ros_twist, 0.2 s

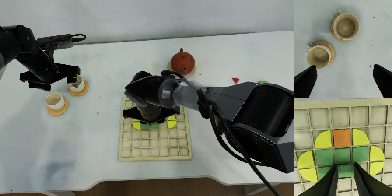R 319 8 24, 12 -9 -99, -4 -100 9, 24. L 411 288 120, 17 -2 -98, 6 -100 3, 83. Camera 20 -2 630, 54 4 -84, -3 -100 -7

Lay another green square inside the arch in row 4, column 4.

right_twist: {linear: {x: -0.001, y: 0.006, z: 0.008}, angular: {x: 0.02, y: 0.01, z: 0.00}}
right_gripper: {position: 0.013}
left_twist: {linear: {x: 0.000, y: 0.000, z: 0.000}, angular: {x: 0.00, y: 0.00, z: 0.00}}
left_gripper: {position: 0.084}
